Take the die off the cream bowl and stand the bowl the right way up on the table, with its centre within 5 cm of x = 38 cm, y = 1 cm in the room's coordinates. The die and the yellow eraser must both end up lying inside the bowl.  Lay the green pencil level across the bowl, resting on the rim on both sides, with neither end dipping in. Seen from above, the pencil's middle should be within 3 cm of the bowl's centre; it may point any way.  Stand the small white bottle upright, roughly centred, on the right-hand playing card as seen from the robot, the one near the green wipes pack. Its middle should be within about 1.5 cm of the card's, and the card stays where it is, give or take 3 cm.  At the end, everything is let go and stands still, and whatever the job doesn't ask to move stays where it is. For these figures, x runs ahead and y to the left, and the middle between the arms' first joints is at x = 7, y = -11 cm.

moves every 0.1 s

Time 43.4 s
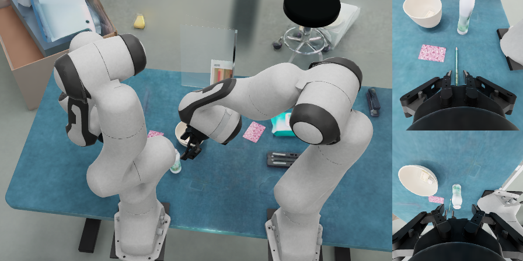C554 R490840480449586496501496400075e574706424 L440867492549587490486496401030e446710452

R504501509504502498500 L508496510503503494500
R504500508504502498500 L508494509503502495500
R505500507504502498500 L508494507503501495500
R504501505503502499500 L507495505503501496500
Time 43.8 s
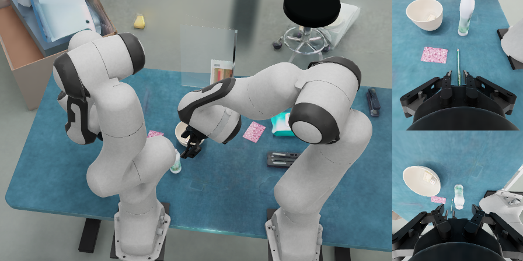C554 R491840481450586499500499400075e574706425 L441866494551585490484499401030e445710453

R502501502 L505497503
L503498501
hold
hold
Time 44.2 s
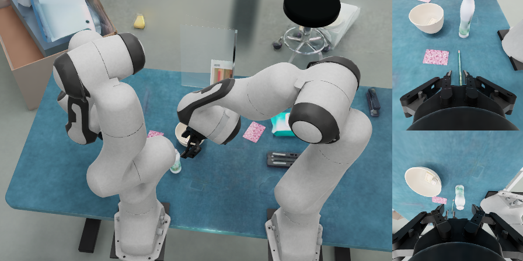C554 R491840482450587501499500400075e574706425 L442866494553584491483500401030e445710453

hold
hold
hold
hold
hold
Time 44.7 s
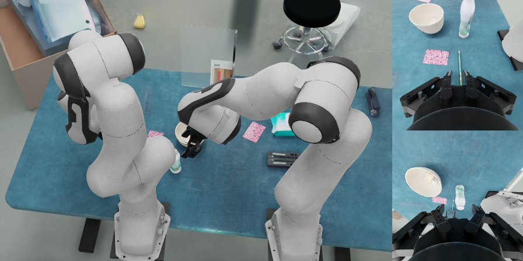C554 R491840482450586501499500400075e573706425 L442866494553584491483500401030e445710453

R495509498
R490518497
R484528496
R477536497
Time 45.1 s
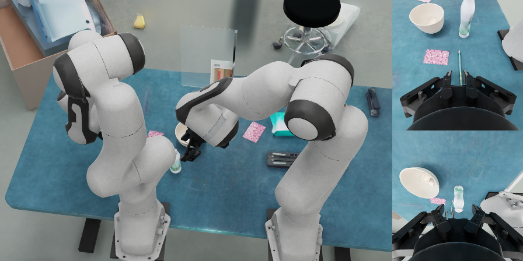C554 R490844480449586501498500400075e570707428 L442865494553584492484500401030e445710453

R476536499
R475534501
R479526503
R483518504
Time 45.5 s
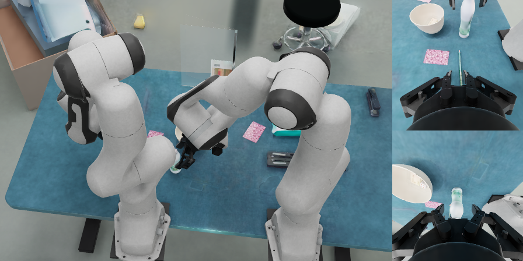C554 R485854479450587500499500400075e560710437 L442865495553584492484501401030e445710453

R487509504
R490503503
R491499503500499500460
R492498502500499500460
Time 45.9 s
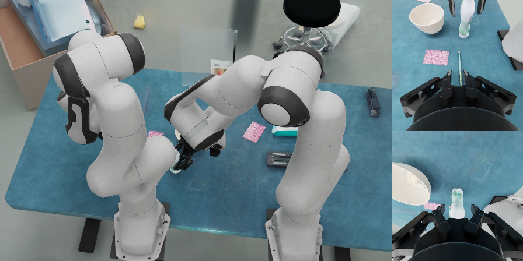C554 R484856480450587500499499400066e557711439 L442865494553584492484500401030e445710453

R492498502500499500460
R493499502500500500460
R494499501500500500460
R495500501500500500460
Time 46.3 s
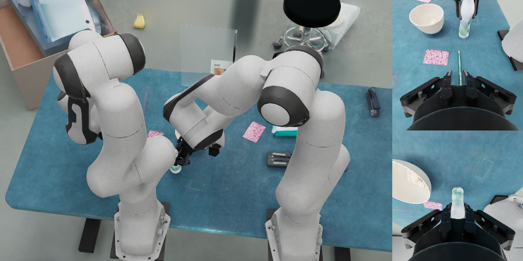C554 R483855480450587500500500400032e557711439 L442865494553584492484500401030e445710453

R498485503500500500468
R501471505499500500469
R513452516499501501469
R526436524
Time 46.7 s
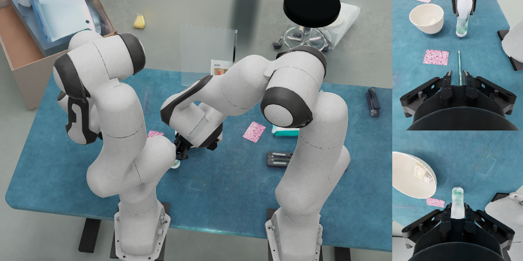C554 R482850484452588500501501400031e561710437 L442865494553584492484500401030e445710453

R540427527499502502490
R549424528498502503490
R560432527497502502490
R566441526496502502490
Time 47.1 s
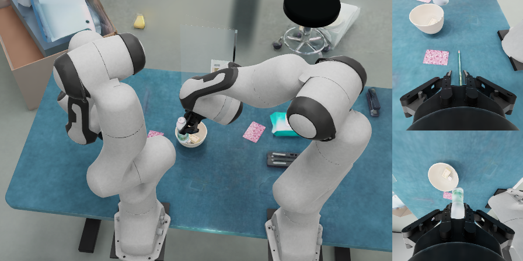C554 R492830498451587502501503400031e576706425 L442865494553584492484500401030e445710453

R574460525496502501490
R578476524496501500490
R580490523496501500490
R580499522497499500490
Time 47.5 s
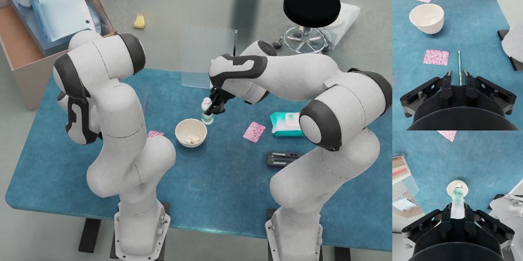C554 R514822511451587503498502400031e584706419 L442865494553584492484500401030e445710453

R578512518497498501490
R575521514497498501490
R570536508497497501490
R565547504497497501490
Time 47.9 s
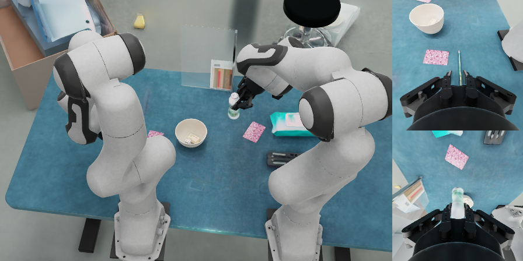C554 R537828519451587504497503400031e585706423 L442865494553584492484500401030e445710453

R559553501496497501490
R554555501496497502490
R539549502497498502490
R525543504499499502490
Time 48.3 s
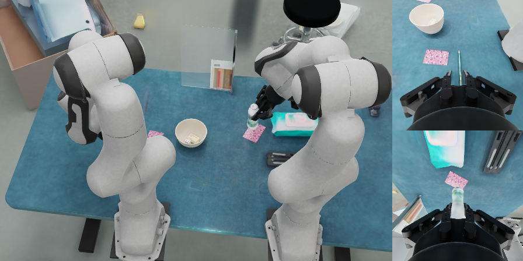C554 R554844519452588501498500400031e583707436 L442865494553584492484500401030e445710453

R511527504
R502514503
R499504502
R497498502
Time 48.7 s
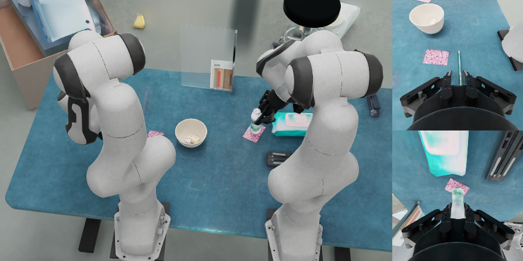C554 R556850520452588500499499400031e581708443 L442865494553584492484500401030e445710453

R497496501
R497497499
R498498498
R498498497
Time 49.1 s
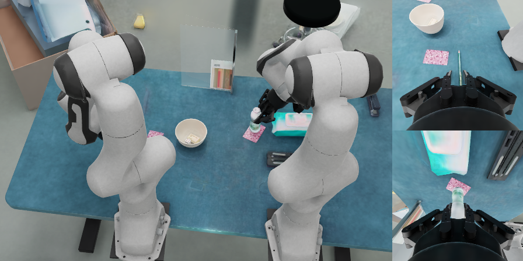C554 R555850521451587501499501400031e581708443 L442865494553584492484500401030e445710453

R498498497
R498498497
R498498497
R499498497
